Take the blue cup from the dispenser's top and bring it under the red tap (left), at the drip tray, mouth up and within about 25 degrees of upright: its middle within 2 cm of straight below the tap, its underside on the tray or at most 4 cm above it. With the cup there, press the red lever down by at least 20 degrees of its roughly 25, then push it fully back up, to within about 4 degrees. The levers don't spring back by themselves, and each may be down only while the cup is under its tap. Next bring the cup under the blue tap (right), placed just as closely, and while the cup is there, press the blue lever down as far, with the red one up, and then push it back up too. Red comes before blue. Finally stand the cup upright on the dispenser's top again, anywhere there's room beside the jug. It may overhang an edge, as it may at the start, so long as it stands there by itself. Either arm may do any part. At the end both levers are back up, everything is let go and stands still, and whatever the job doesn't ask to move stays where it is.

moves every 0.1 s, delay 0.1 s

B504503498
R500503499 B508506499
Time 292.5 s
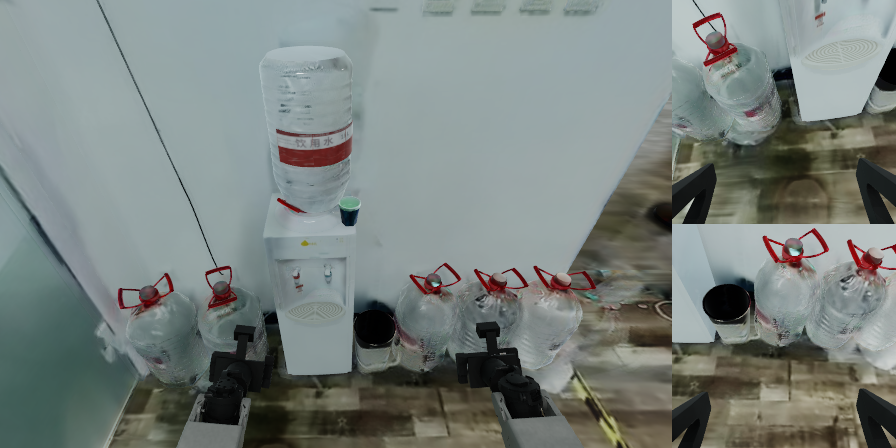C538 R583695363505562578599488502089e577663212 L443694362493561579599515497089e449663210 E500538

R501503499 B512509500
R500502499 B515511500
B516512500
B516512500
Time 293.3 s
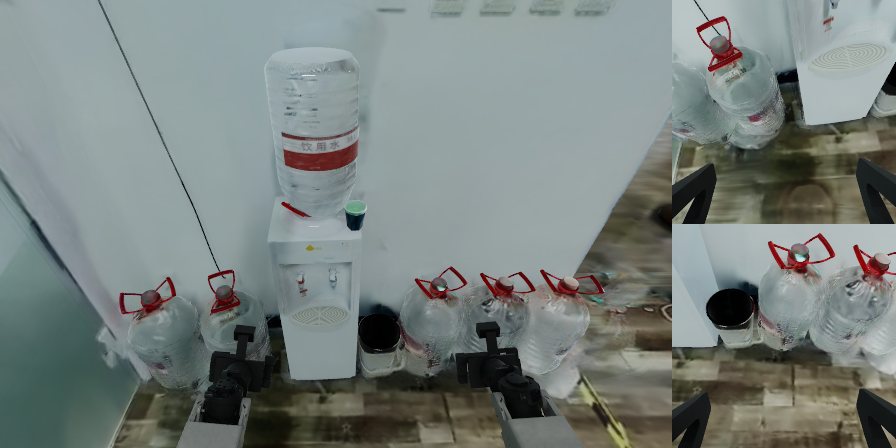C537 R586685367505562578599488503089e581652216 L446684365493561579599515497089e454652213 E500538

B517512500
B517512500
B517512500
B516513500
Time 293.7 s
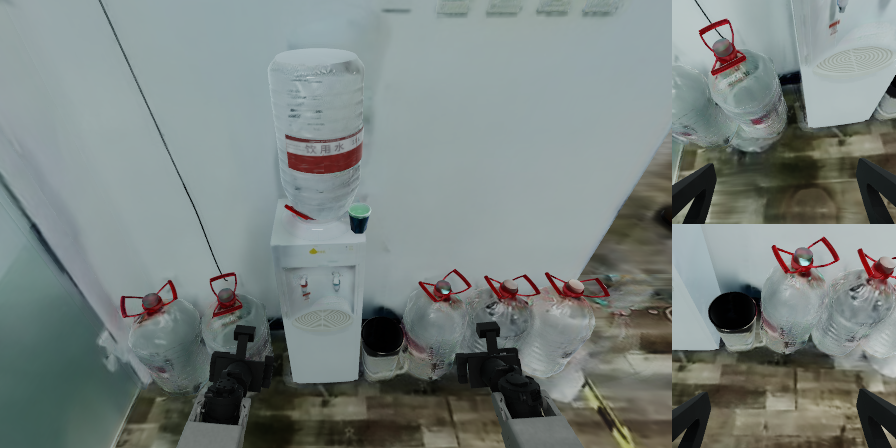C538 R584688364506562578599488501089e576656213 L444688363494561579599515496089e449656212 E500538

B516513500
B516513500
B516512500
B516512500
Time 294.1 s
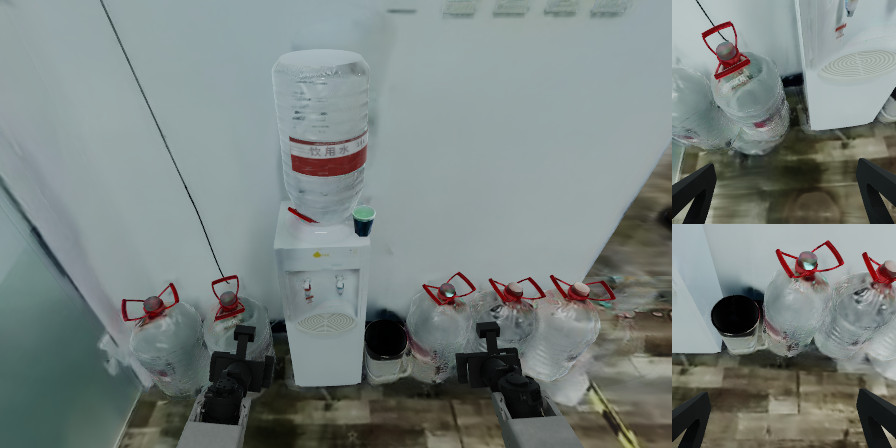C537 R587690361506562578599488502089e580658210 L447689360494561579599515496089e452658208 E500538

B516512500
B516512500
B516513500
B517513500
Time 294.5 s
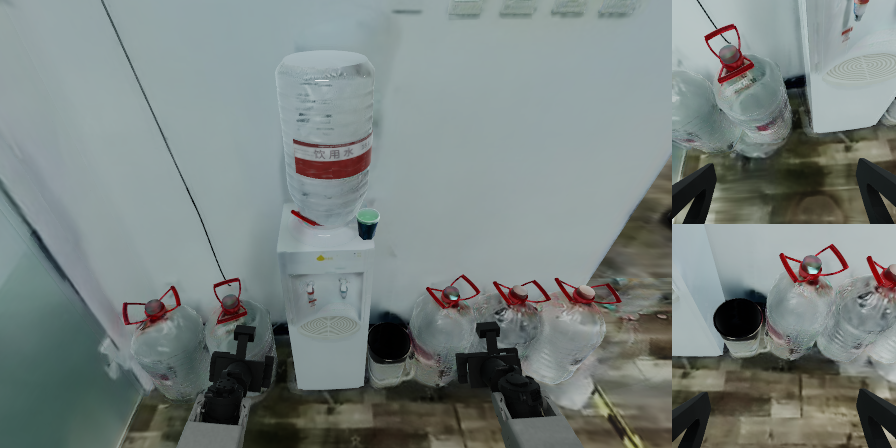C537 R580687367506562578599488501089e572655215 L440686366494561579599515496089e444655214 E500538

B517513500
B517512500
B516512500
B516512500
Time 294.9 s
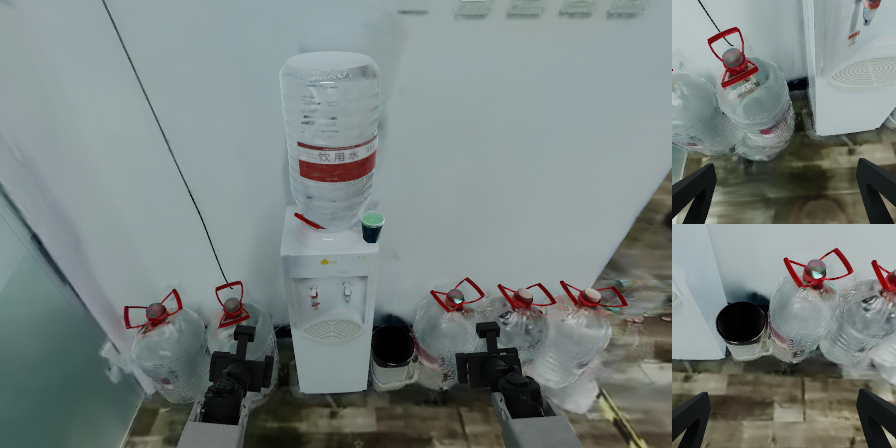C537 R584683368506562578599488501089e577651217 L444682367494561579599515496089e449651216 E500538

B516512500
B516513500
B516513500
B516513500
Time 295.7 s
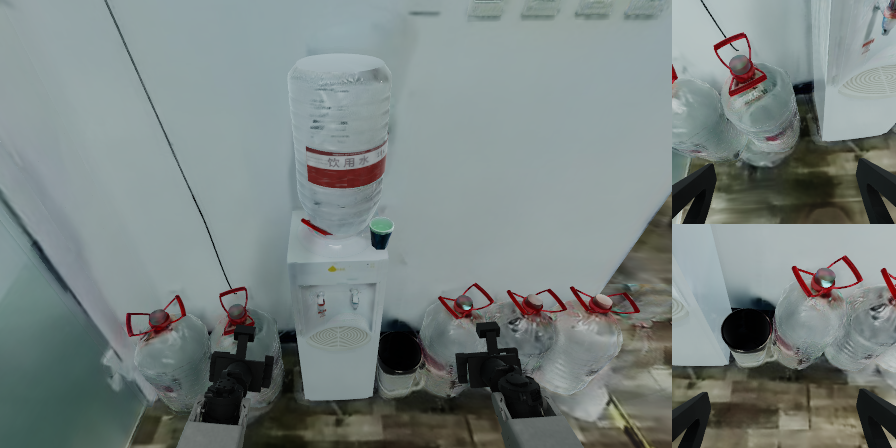C538 R587693363506562578599488501089e580661212 L447692363494561579599515496089e452661211 E500538

B517513500
B516513500
B516513500
B516512500
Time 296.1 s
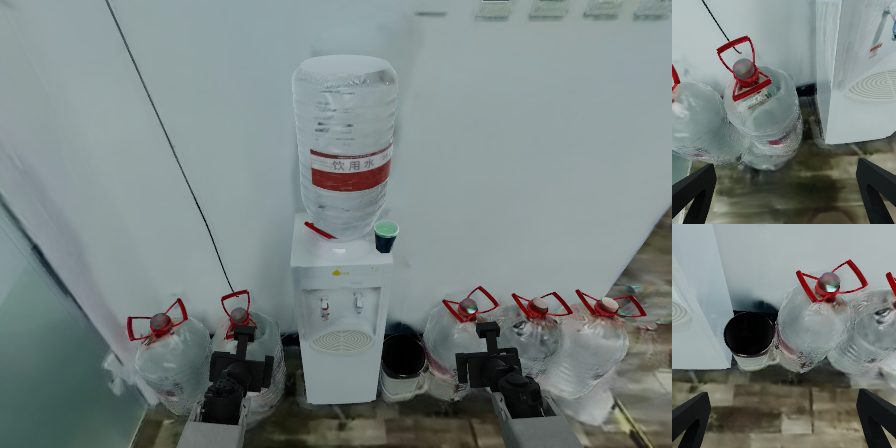C537 R585689366506562578599488502089e578657215 L445688365494561579599515497089e451657213 E500538

B516512500
B516512500
B516512500
B516513500
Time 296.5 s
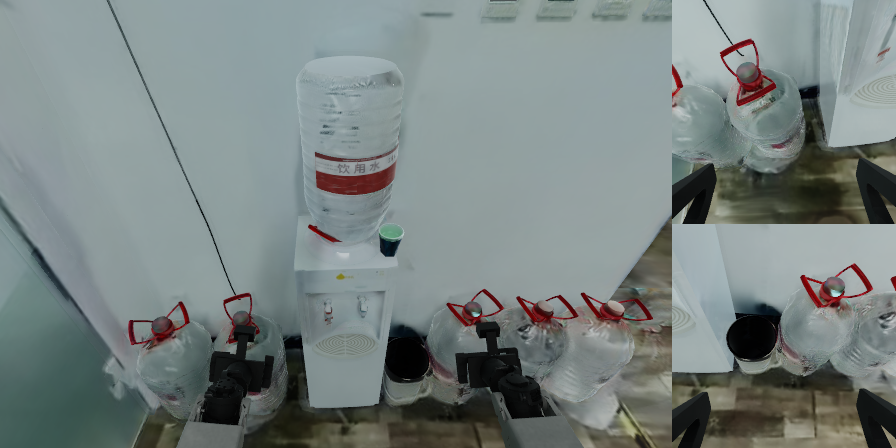C537 R582688362506562578599488502089e576656211 L442687361494561579599515496089e448656209 E500538

B517513500
B517513500
B517513500
B516512500
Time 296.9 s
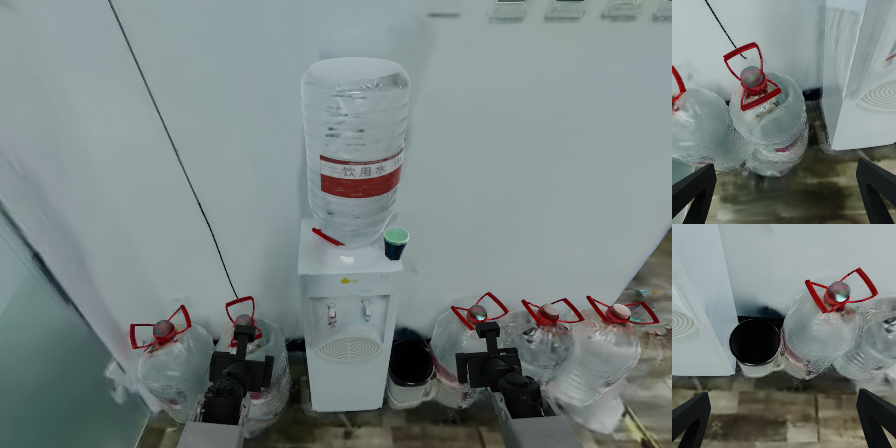C537 R584687367505562578599488503089e580655215 L444686363492561579599515498089e452655211 E500538

B516512500
B516512500
B516512500
B516513500
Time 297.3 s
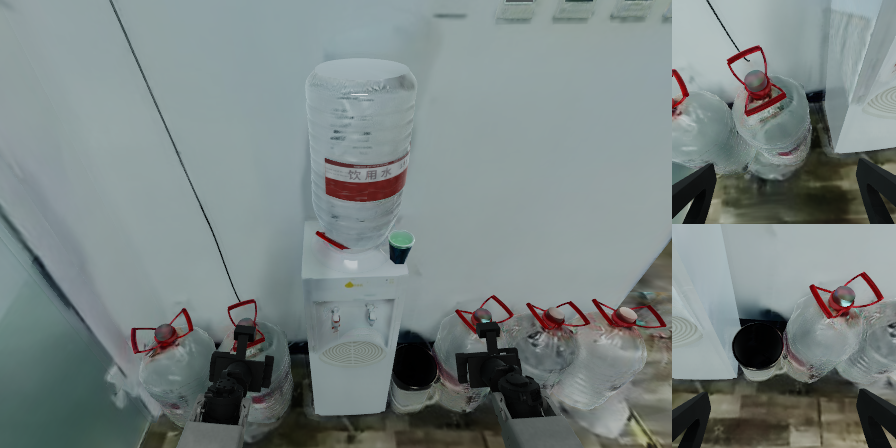C537 R586689361506562578599488502089e579657210 L446689360494561579599515497089e452657208 E500538

B516513500
B512510500
B509506500
B505503500
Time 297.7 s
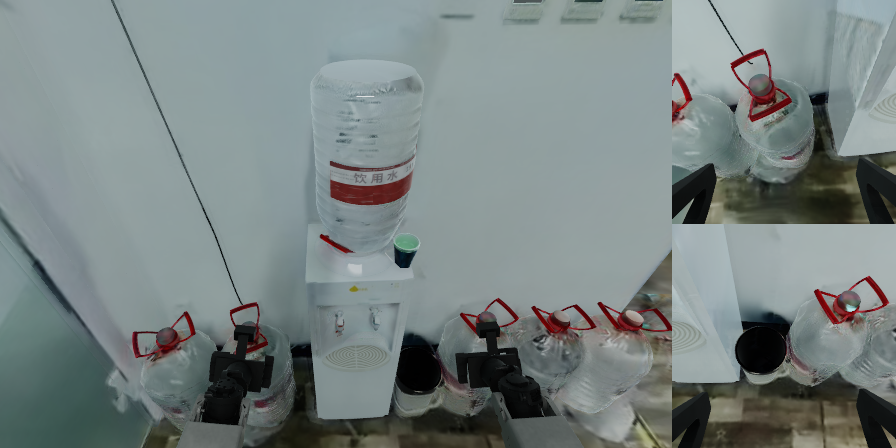C537 R587686364506562578599488502089e580654213 L447686362494561579599515497089e453654210 E500538

hold
hold
hold
R498497504502498501500
R497494507503496502500
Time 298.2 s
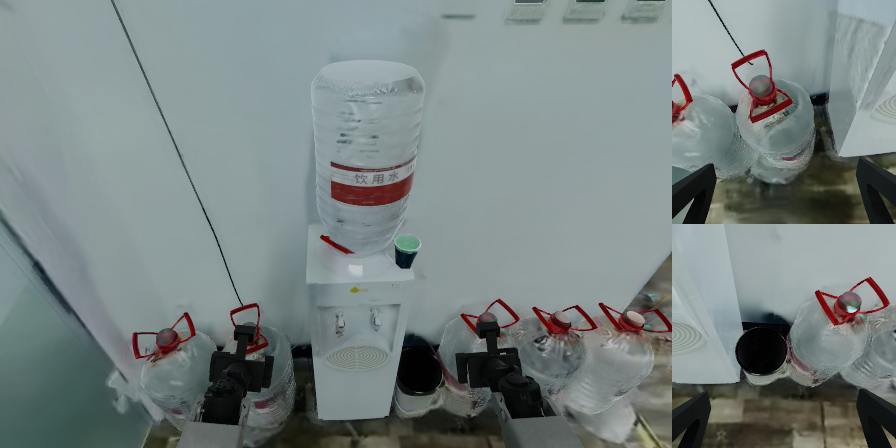C537 R578686366505561579599489502089e572654214 L439685364494561579599515496089e445654212 E500538

R495489512506494503500
R494486516508492504500
R491481521510490505500
R490477525511488505500
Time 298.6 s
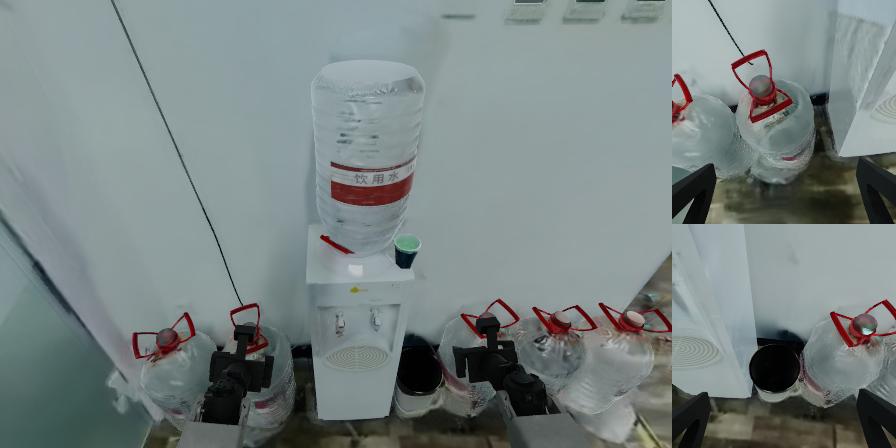C537 R575682370494554584599494511089e576654216 L439685364494561579599515496089e445654212 E500538

R490475526512487506500
R491475527513487506500
R491476526513488506500
R490477526512487506500
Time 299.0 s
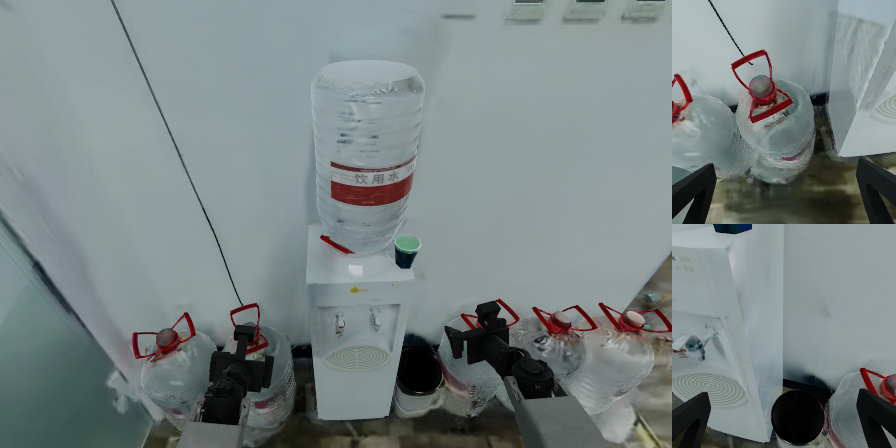C537 R570673380474537589596499529089e582652223 L439685364494561579599515496089e445654212 E500538

R488476526512487506500
R490475527512488506500
R491475527512488506500
R490476526512488506500
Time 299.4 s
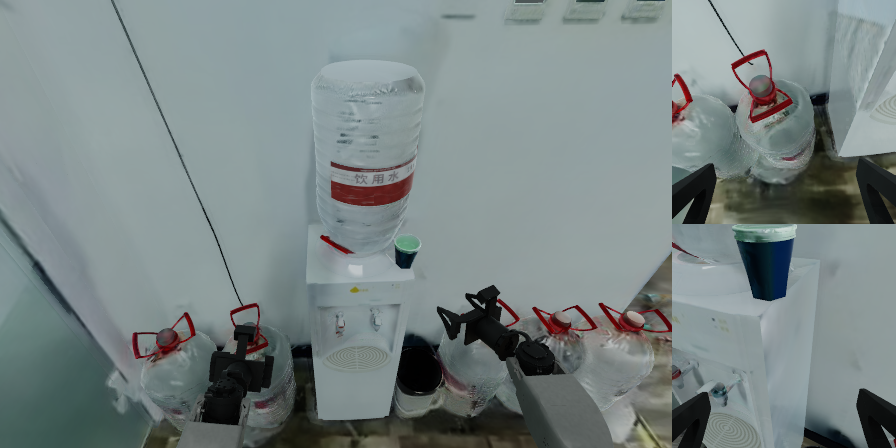C537 R565664389454518587588501547089e585650233 L439685364494561579599515496089e445654212 E500538

R492479523510490505500
R493482520508492504500
R495487514506494503500
R497491510504496503500
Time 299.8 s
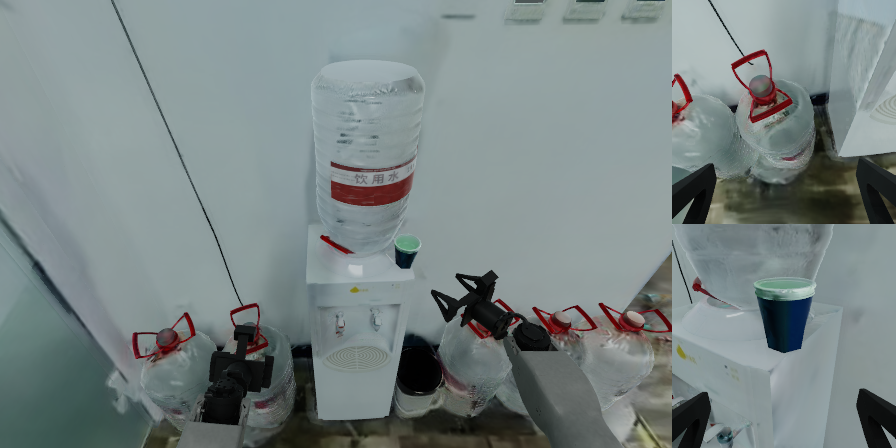C537 R561656397441503581581500559089e586647245 L439685364494561579599515496089e445654212 E500538

R498495505502498502500
R499498502
hold
hold
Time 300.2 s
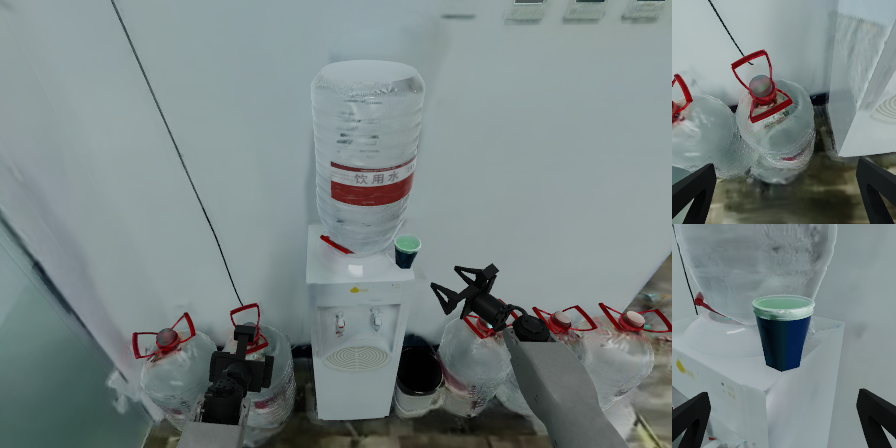C537 R561653400439500579579500561089e586646249 L439685364494561579599515496089e445654212 E500538

R496501504
R492502509
R485503518
R479498525
R475496530
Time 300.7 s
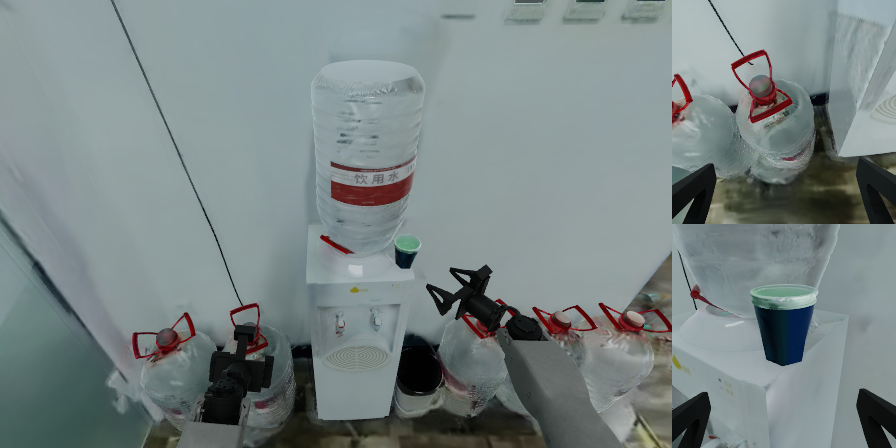C537 R558657403439501579579501561089e584645252 L439685364494561579599515496089e445654212 E500538

R475497532
R483498524
R483497523
R481498527
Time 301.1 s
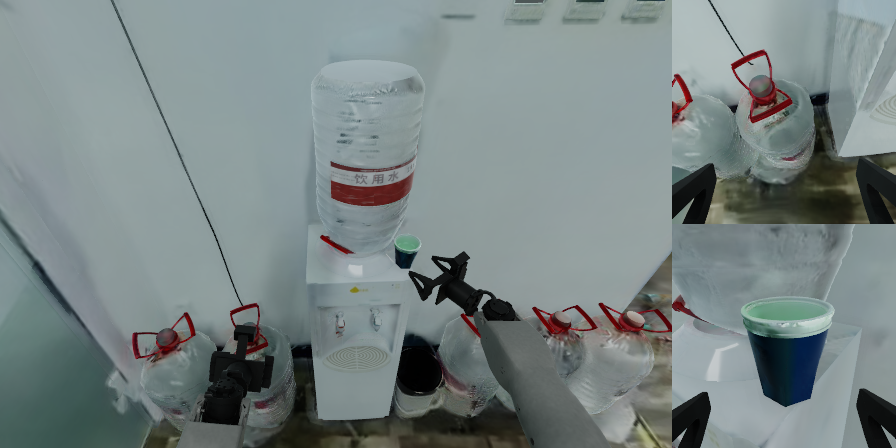C537 R549656414439500579579501561089e577641263 L439685364494561579599515496089e445654212 E500538

R485501521
R483496521
R482495522
R487498517
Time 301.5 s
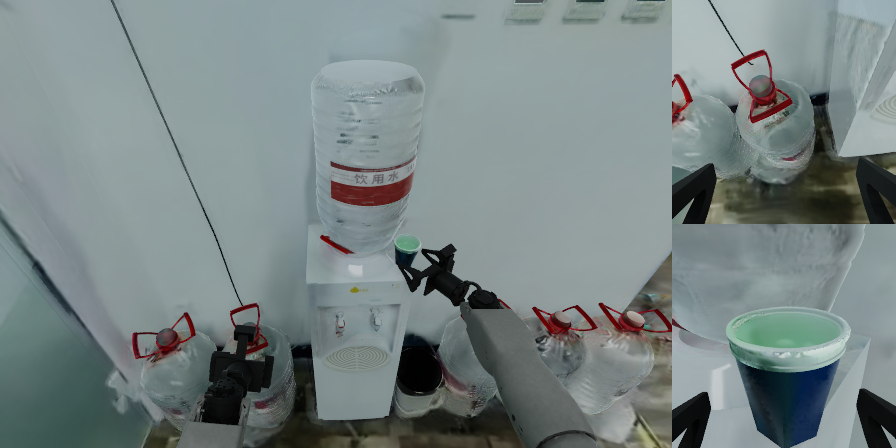C537 R544657422439500579579501561089e573637271 L439685364494561579599515496089e445654212 E500538

R489495513
R491496512
R494500507500500499495
R498500503501500499495
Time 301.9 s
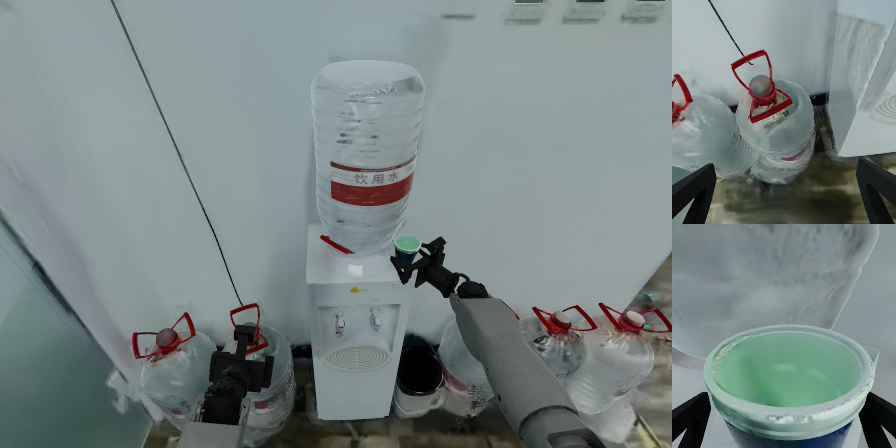C537 R540656427439500579579501561088e570633278 L439685364494561579599515496089e445654212 E500538

R500500501500500500490
R499499501500500500490
R499500500500500500490
R499500500500500500490
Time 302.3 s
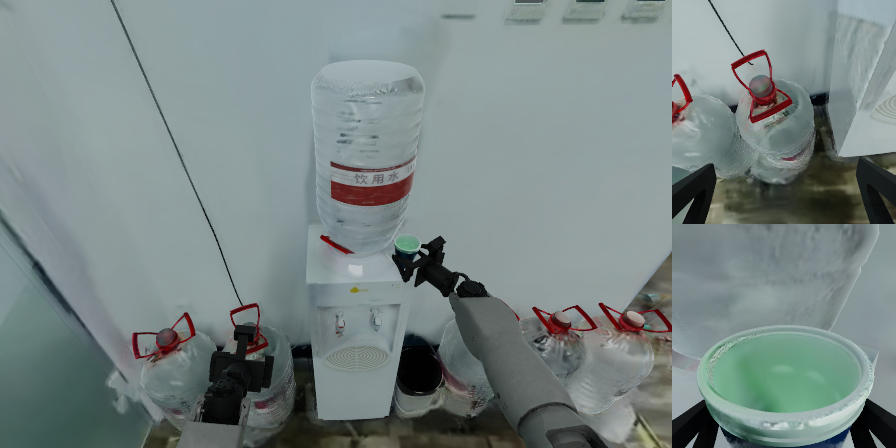C537 R540656427439500579579500561073e570632278 L439685364494561579599515496089e445654212 E500538

R499500500500500500490
R499500500500500500490
R499500500500500500490
R500500500500500500490
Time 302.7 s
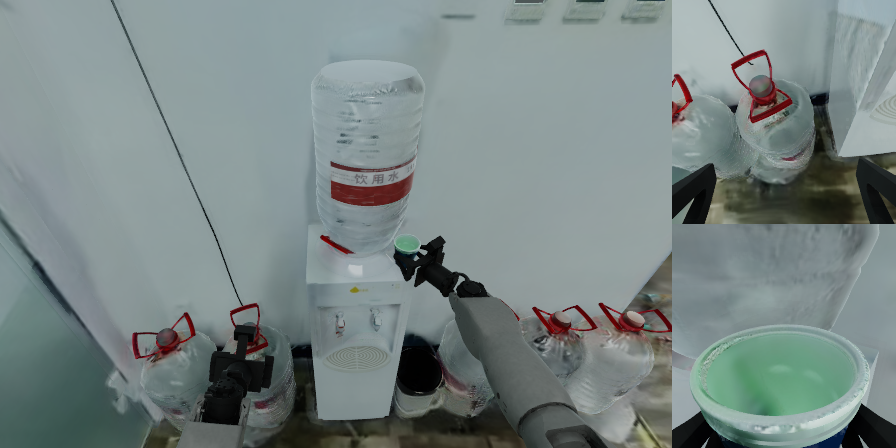C537 R540656427439500579579500561062e570632278 L439685364494561579599515496089e445654212 E500538

R500500500500500500495
R499500500500500500495
R501496498500500500495
R503492496500500500505
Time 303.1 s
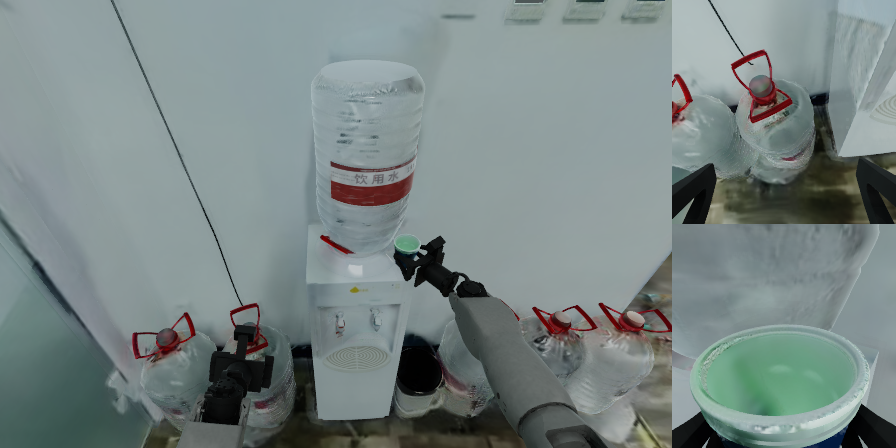C537 R539656427439500579579500561062e570632278 L439685364494561579599515496089e445654212 E500538

R507486492
R511483488
R508490491
R509499496
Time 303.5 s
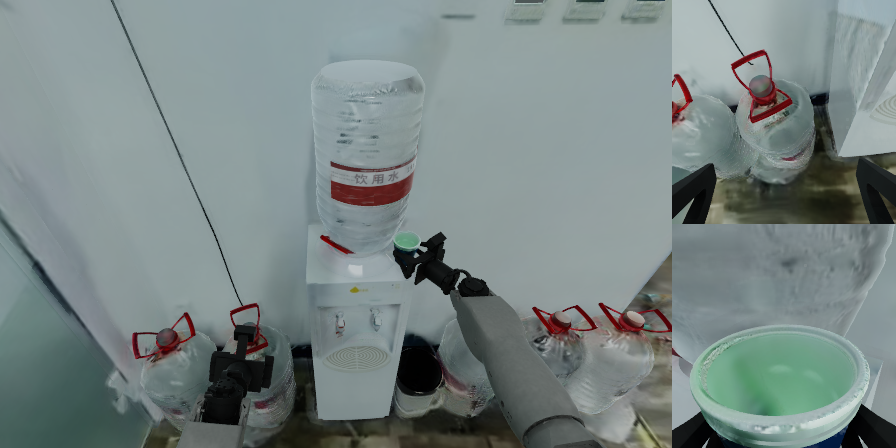C537 R539650424438500579579500562062e571635274 L439685364494561579599515496089e445654212 E500538

R505503499
R503501500
R503500501
R503499501
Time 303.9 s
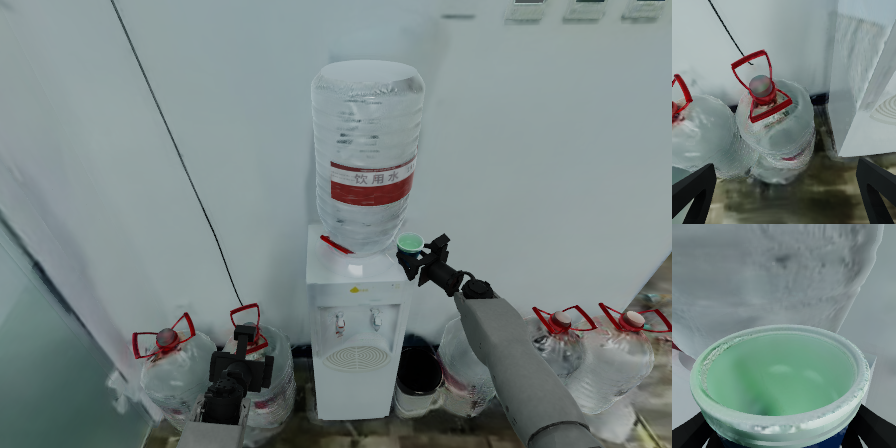C537 R540651424439500579579500561062e572636272 L439685364494561579599515496089e445654212 E500538

R502499500
hold
R503500490 L504501501501499497500
R505499480 L507502503501499493500
R507501469 L512504504501499490493
R508507462499501499500 L514506504502498489493
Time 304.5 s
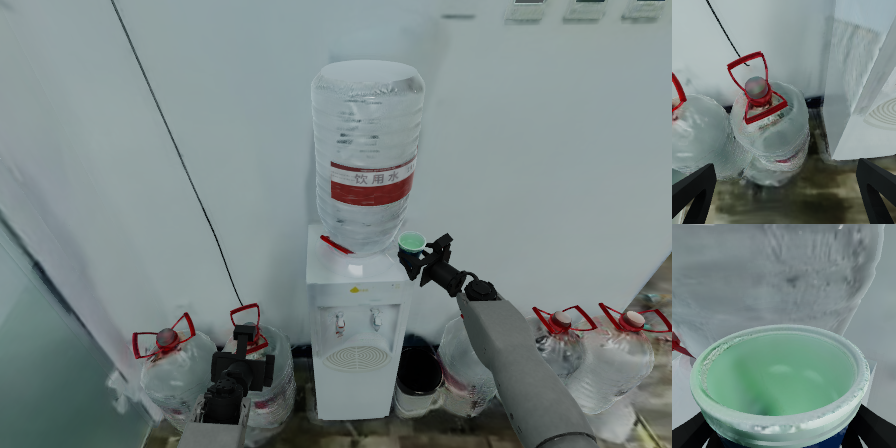C537 R541648419438499579579500562062e574639268 L440686364496560580600509498087e447654212 E500538

R508507460 L514505505502498488500
R506505460 L516505505502498488500
R506504462500501500500 L515504506502498489500
R507504462 L515503506502498488500
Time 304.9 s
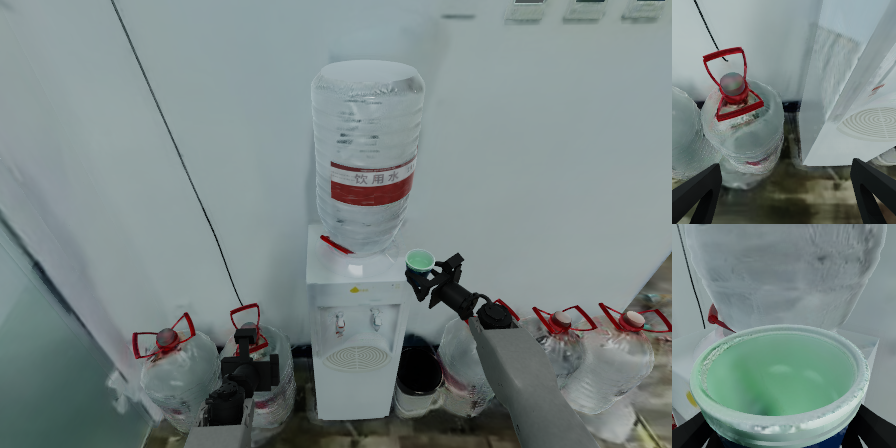C537 R544651404439501579579500561062e577646252 L445689366503559581600494500082e453655213 E500538

R504503474 L510502504501499492500
R499513478500501500500 L510503505501498492492e502500503
R495520478 L512503506502498489492e503500503
R493527473499502500500 L512504506502498489500
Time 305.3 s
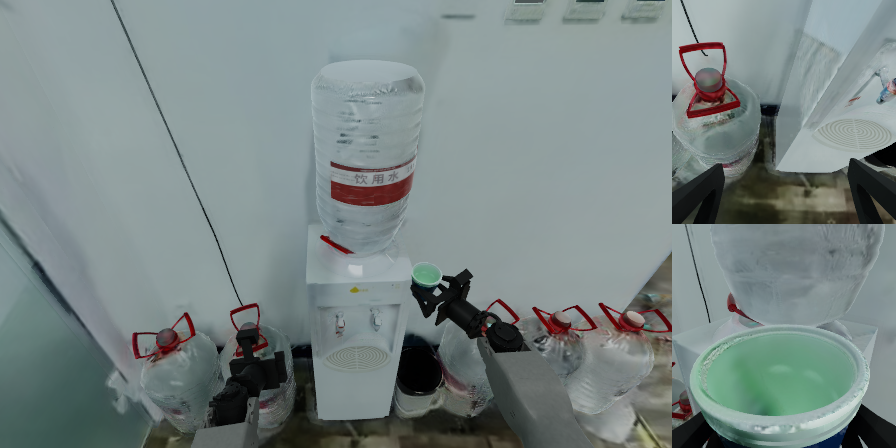C537 R545653394440500580580500560062e579649242 L451690367510556582598479503076e457655214 E500538

R494522480 L507502504502499494500
R490525490 L511502504502499492500
R487528496 L513502505502498490500
R485528499501501500500 L515504506502498488500e502500504
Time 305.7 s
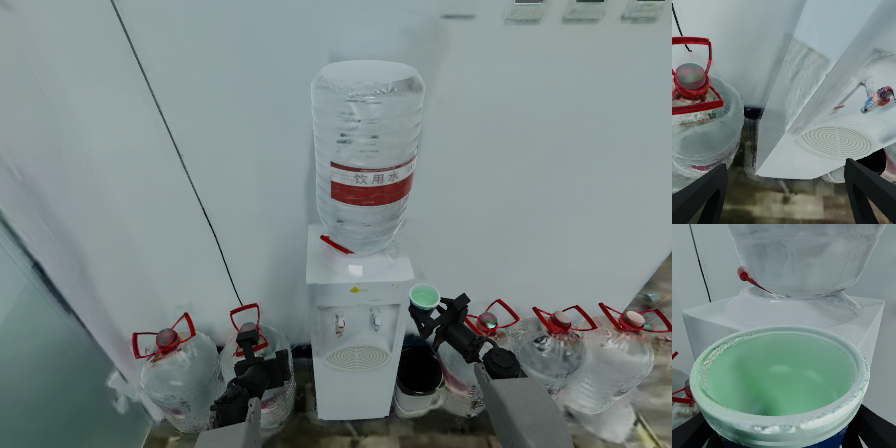C537 R544664387442501581581501558062e577651234 L453691368514553584595468504074e459654215 E500538

R486521498 L512502505501499492500e494500502
R485524497 L508502504501499493492
R486530497 L503503506502497491492
R485533498501501499500 L510504506502497489500
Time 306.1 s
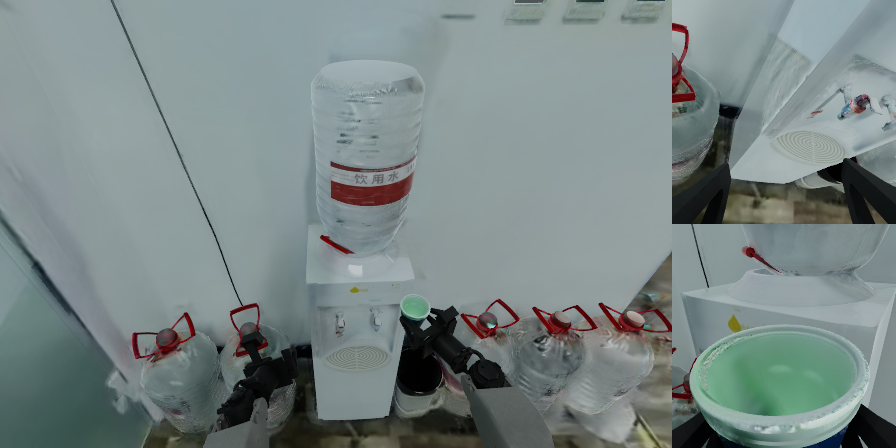C537 R539673386443500582582501557062e573652235 L458692370519549585589455506068e461654216 E500538

R487524498 L513503504501499492500e497500502
R485523498 L515501505501499491500e493500502
R486526499500501500500 L509503505502499491500
R485530500 L503504506502497490500
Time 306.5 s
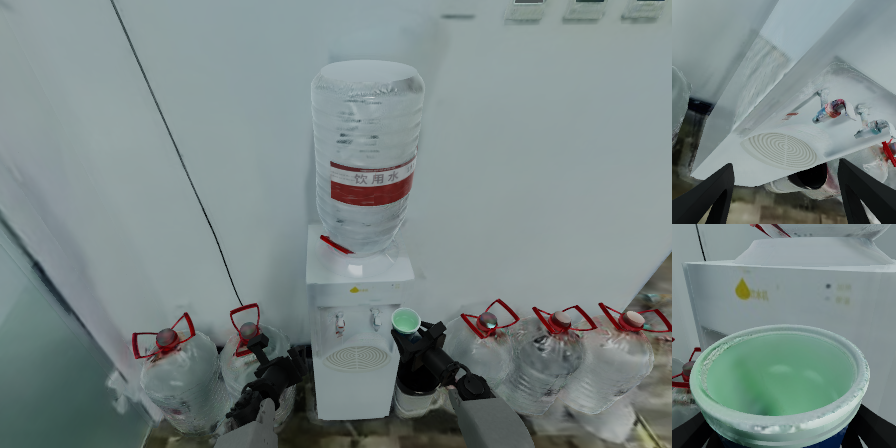C537 R535684385444500583583500556062e570652236 L465694372524544587582443506066e462654217 E500538

R486523498 L507503504501498493500
R485524497 L512502505501499492492e497500503
R485526498501501500500 L515501506502499489492e495500504
R484529501 L512504506502498489500
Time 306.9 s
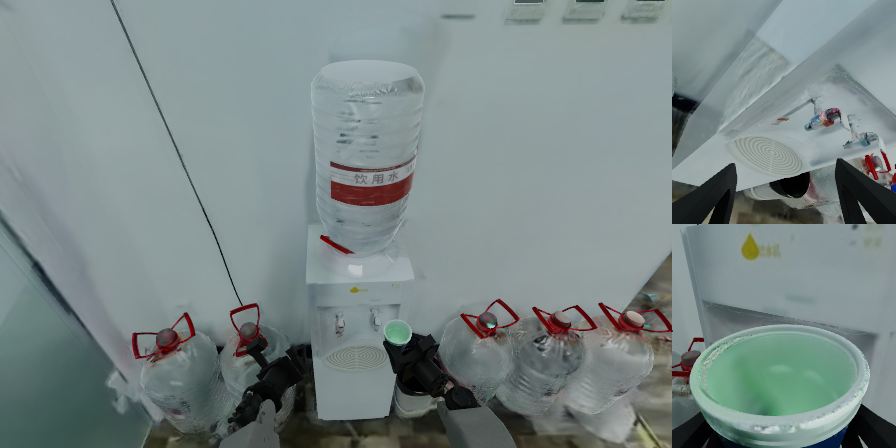C537 R531696384445500583583500555062e566651239 L468695373527539588573432507060e463654218 E500538

R485522499 L501504504501498494500
R484522499 L506503504501498493500
R485526499501501500500 L514502506502498490500e498500505
R484530501 L517503507502498488500e497500506
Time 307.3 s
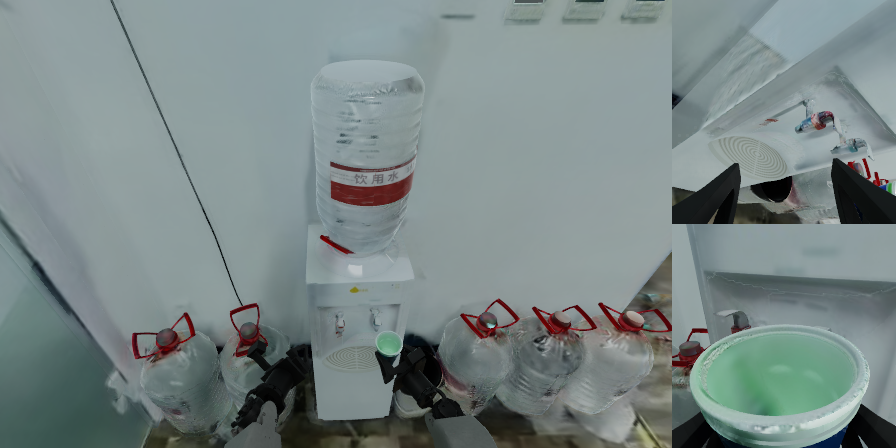C537 R526707383446500584584500554062e561650245 L469697375528534590565424508058e463654220 E500538

R485520500 L510503504501500493500
R483520499 L501503505502498494492
R484524500 L506503505502497491492
R483531502500501500500 L513504505502498488500e500510504
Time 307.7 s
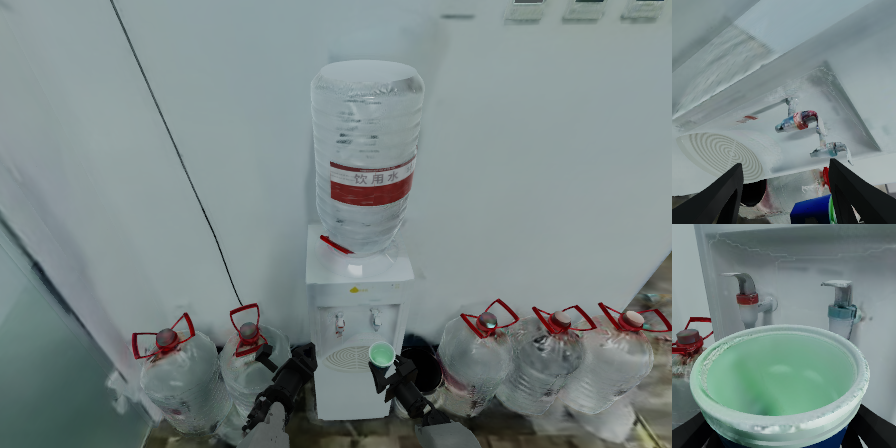C537 R522718381447500585585500553062e556646254 L474698376531528591555417507052e464654222 E500538

R485519503 L512501504501499491500e494510502
R481522504e485498533 L510505505501499493500
R480527505 L503506506502497492500
R483532507498502497500 L509507507502497489500e502529501
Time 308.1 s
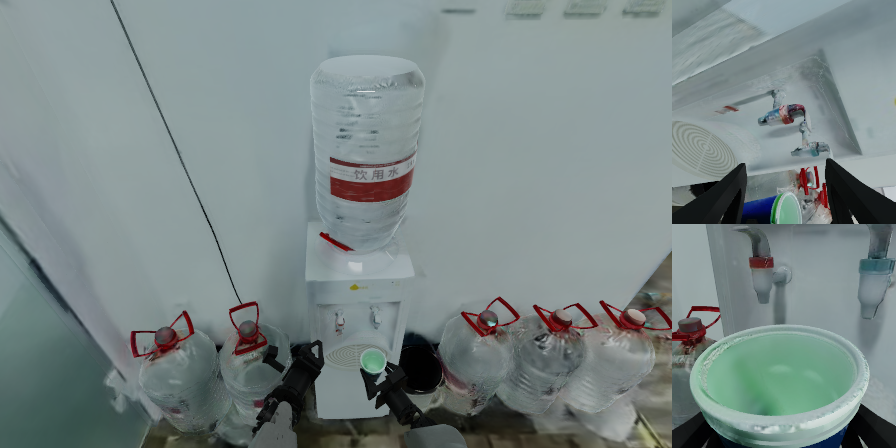C537 R521730377447500585585501553062e557645263 L484701374532522592542410507050e471660219 E500538

R487520510501501500500 L512507504501499492500e495530499
R490510507503498501500 L507505502
R487517507500499499500e495522501 L502505504502499495492
R490515507500500500500 L499506503501499496492
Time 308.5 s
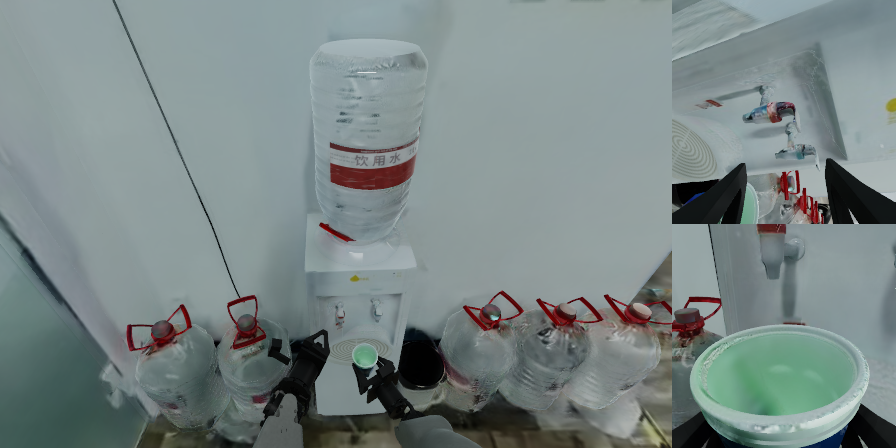C538 R519725383449501586586500552062e553637272 L491690378533517593533406505048e472657221 E500538

R485518510500500500500 L507508503501499493500e495526499
R488514508501499500500 L509505502502499495500e490526498
R483517511500500500500 L509508502502499494500
R486513510502499501500 L499507502501499496500
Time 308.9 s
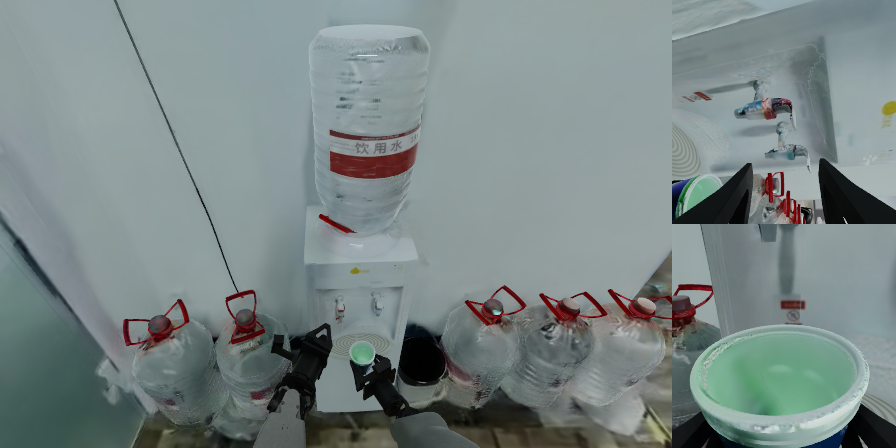C537 R512727384450503587587500550062e548640271 L490686378533512594524403504042e467660220 E500538

R490509508 L498506502500499497500
R487508514500499500500 L507506502501499494500e494522501
R489507512501500500500 L509505502501499495500e490520501
R486506519 L508506502502499495500
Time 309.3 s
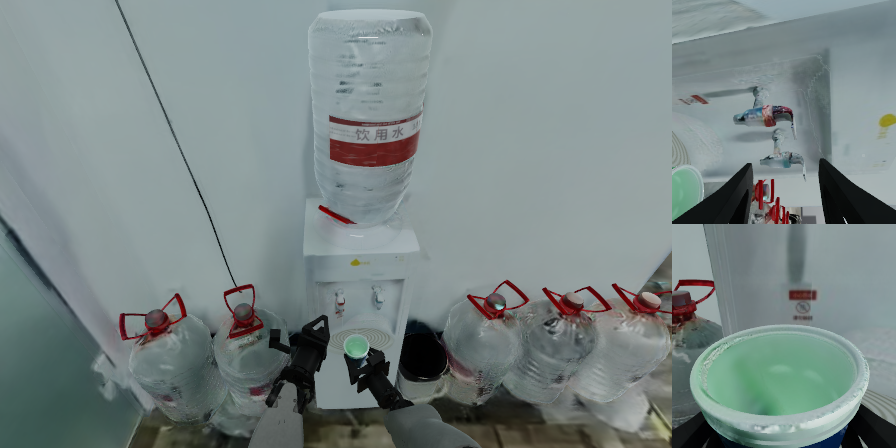C537 R510721385449502586586501551062e548635270 L492677376532509594517402504042e468657217 E500538

R482507521 L501506504502498494500
R481508523 L503507504501498492500
R487507514 L507507502501499495500e494525502
R490507511 L509505502501499496492e489522503
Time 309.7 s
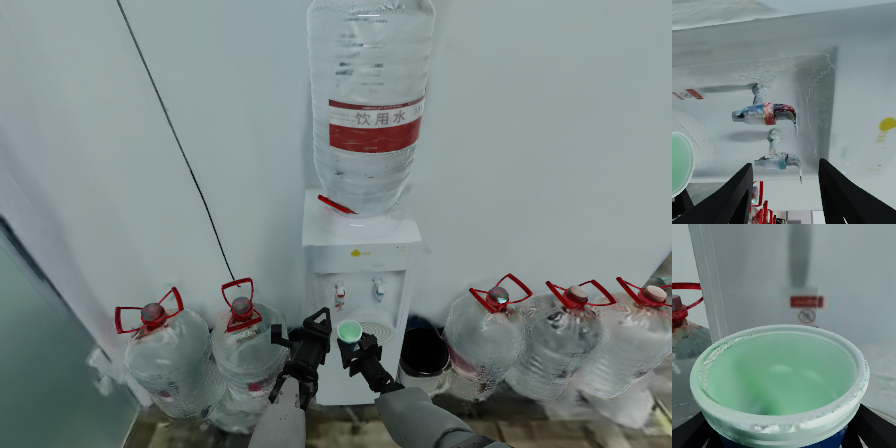C537 R507709396450501587587501550062e548627277 L495665380530506595509400503042e471652220 E500538

R492506511 L503505503501500497492
R492504511 L494503505501498497500
R492501511 L500502503501499498500
R492500509 L503502502501500497500e491511503
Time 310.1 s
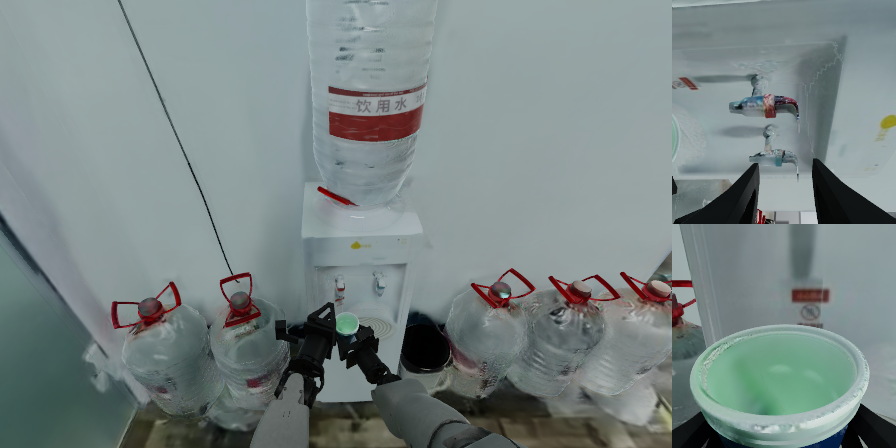C537 R507713398449501586586501551062e549634278 L499669380529504596505400502033e472660220 E500538

R492501508 L504502502501500497500e488511503
R493502507 L502501502501500499500
R493502507 L496501503501498499500
R494501505 L499501502
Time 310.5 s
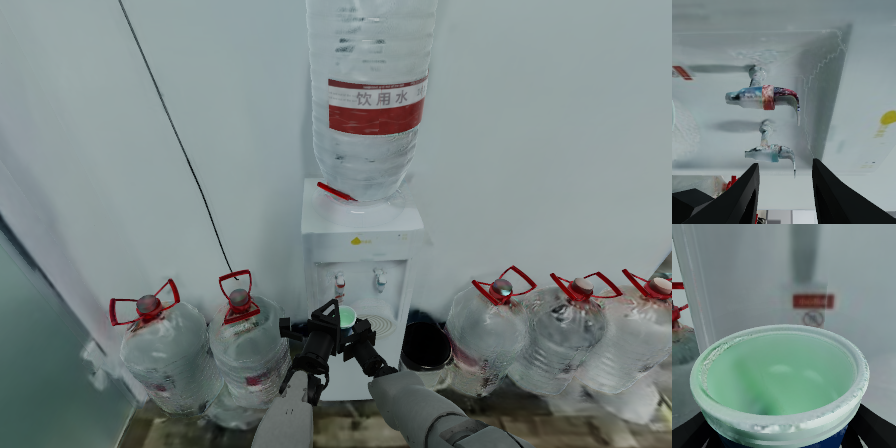C537 R507707405448500586586501552062e551629284 L503662385528502596501400501033e474657224 E500538

R495501503 L501501501e493504502
R496501501 Le492502502
R497501501
R498500501 L496500502
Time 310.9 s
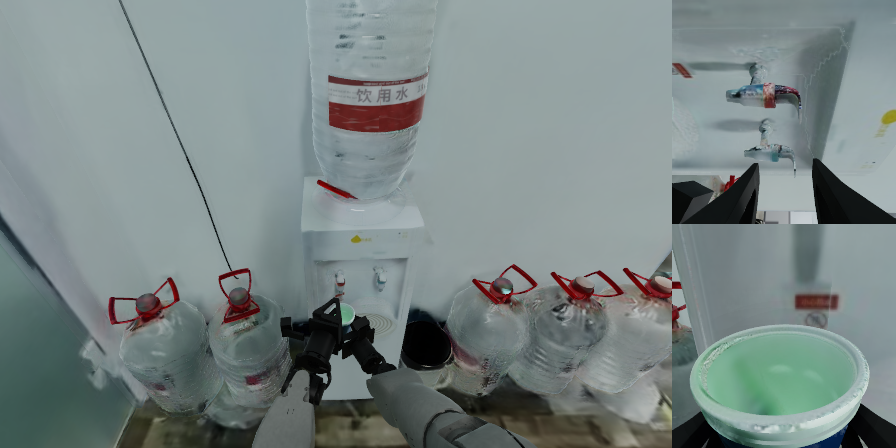C537 R506705406448500586586501552062e551628285 L504661385528501596500400501033e473657225 E500538

L498500502
hold
hold
hold
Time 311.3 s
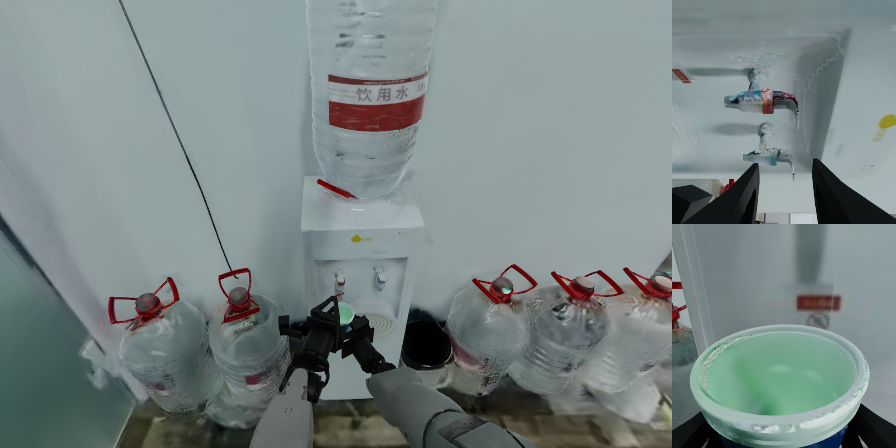C537 R505705406448500585585500552062e550628285 L503660385528501596500400501033e472657225 E500538

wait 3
L501499506
L502497512
L505494523
L507493529500500499500
L506495520e497498522
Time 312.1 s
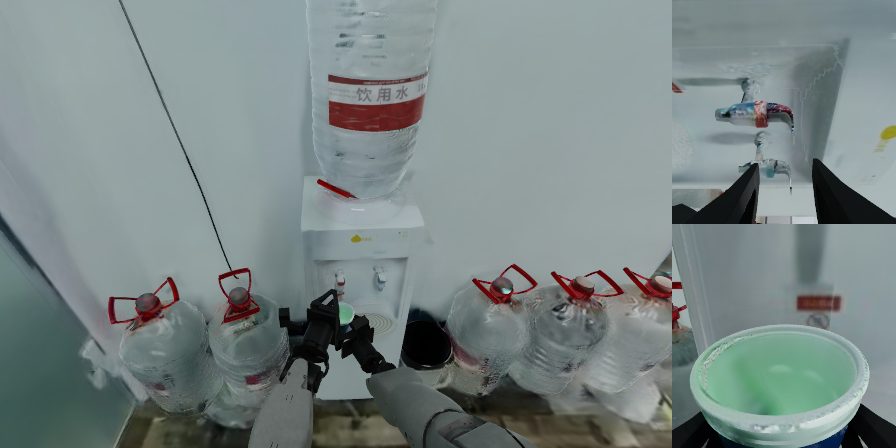C537 R505705407448500585585500552062e550628285 L503659391527501596501400501033e472656230 E500538

L507495518e496498520
L507500517
L502502519
L503501515500500500488
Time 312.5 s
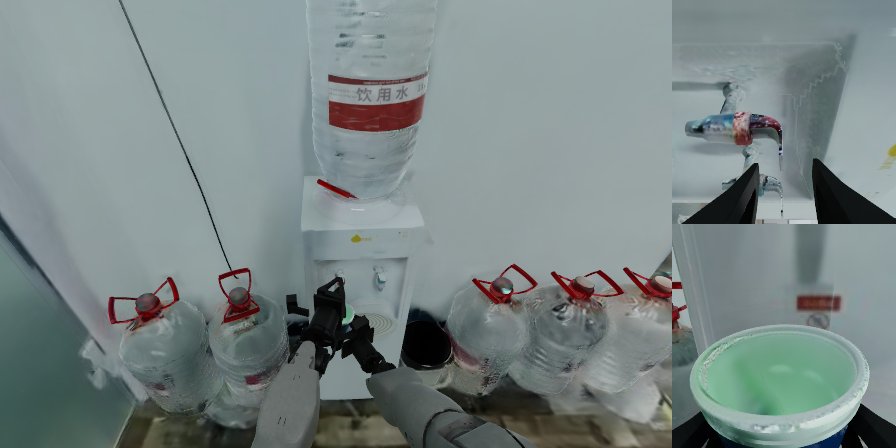C537 R505705407448500585585500552062e550628285 L506657398528501596500400501033e472655238 E500538

L504499513501500500488
L504500508500500499494
L503502503500500499479e494500505
L502502500500500500479e493501502
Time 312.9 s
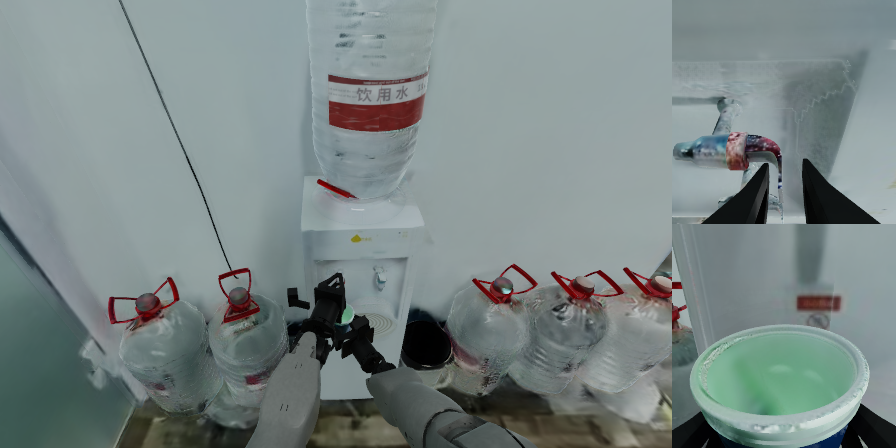C537 R505705407448500585585500552062e550628285 L506657403527501596500400501014e473653243 E500538

L501501500501501500492
hold
hold
hold
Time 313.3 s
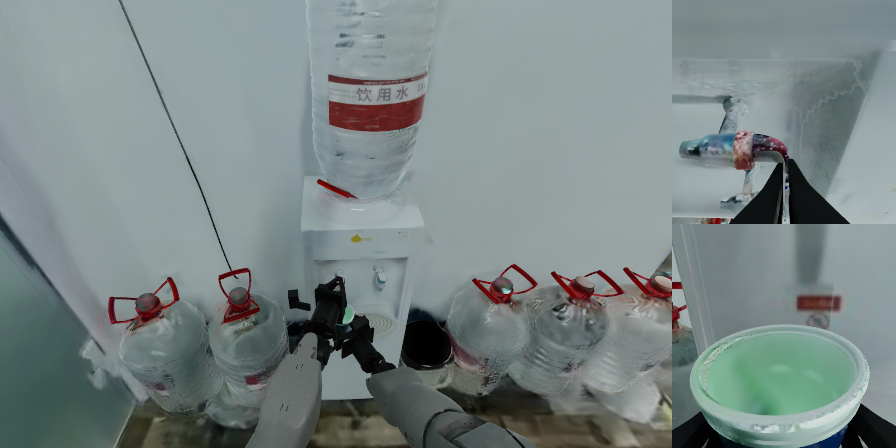C537 R505705407448500585585500552062e550628285 L506658403527501596499400502003e471653243 E500538

L502501499508501500497
L501503497516500500497
L500504497520500500497
L499507497519500500497
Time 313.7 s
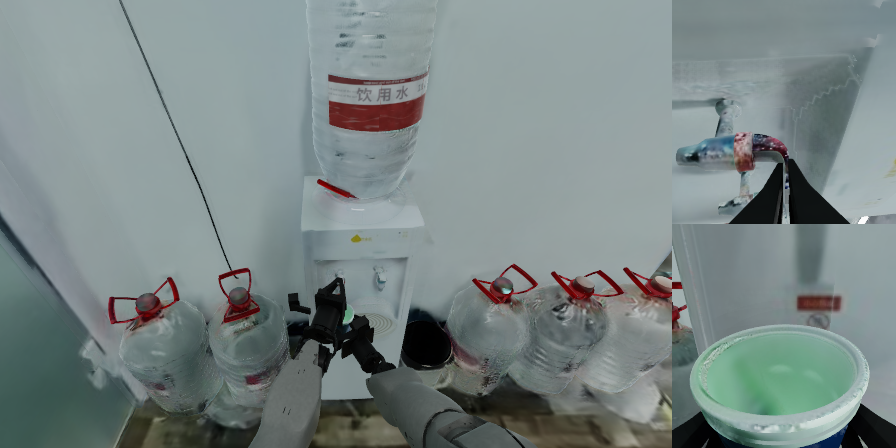C537 R505705407448500585585500552062e550628285 L506659402527487595499401487003e471653244 E500538

L499506498518500500497
L499506499517499500497
L499505499510499500497
L499503500
